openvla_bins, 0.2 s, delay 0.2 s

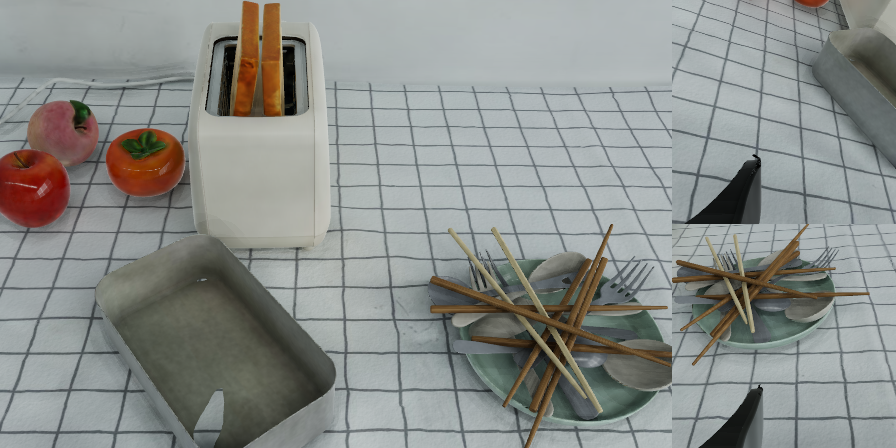R 298 182 388, -12 -33 94, 99 2 13, 100. L -248 170 371, 13 -31 94, 94 -26 -22, 100. Camera 520, 2 -73 -68

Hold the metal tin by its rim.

127 116 122 115 129 122 113 133 116 125 116 126 149 113
